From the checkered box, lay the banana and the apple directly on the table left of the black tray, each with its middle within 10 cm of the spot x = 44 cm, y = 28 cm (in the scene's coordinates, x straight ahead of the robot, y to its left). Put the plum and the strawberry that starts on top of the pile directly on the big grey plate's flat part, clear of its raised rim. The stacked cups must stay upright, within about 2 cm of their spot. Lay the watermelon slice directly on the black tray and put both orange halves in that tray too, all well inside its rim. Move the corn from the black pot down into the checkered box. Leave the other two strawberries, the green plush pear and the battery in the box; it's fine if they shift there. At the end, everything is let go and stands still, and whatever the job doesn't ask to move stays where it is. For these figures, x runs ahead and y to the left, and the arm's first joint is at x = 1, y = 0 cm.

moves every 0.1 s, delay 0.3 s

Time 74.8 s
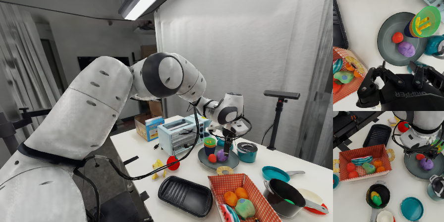C517 R580619406500599510557492582082e490503341

R475490452495518506483
R475489448495519507493
R474488447495520507500
R474487448495520507500
R474487449495520507500
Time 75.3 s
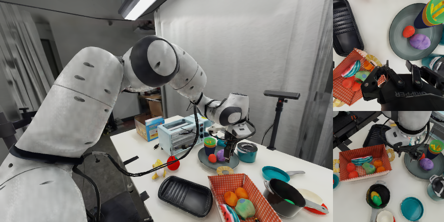C517 R576618391494600505569500572062e487496337

R473487450496520507500
R474488450496520507500
R474488450496520507500
R474488451496520507500
R474488451496520507500
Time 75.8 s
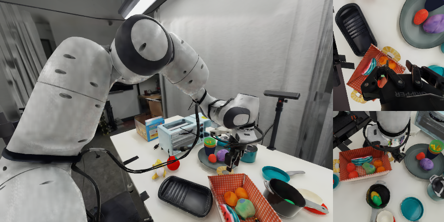C517 R571616374488599501581510558062e485490332

R475488451496520507500
R476488451496519507500
R477488451496519506500
R481489465497514504500
R481491467497514504500
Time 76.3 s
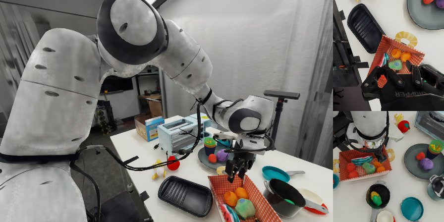C517 R564615354478598498590521537062e483485326

R482493469496514505500
R482495468496514505500
R485496469496513504500
R487495476497511503500
R489497482497511503500
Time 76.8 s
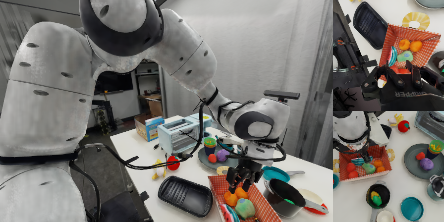C517 R560614343473596499593526524062e482482322

R490499488497511503500
R491501491497510503500
R493503492497510503500
R494504493497510503500
R496506493497510503500
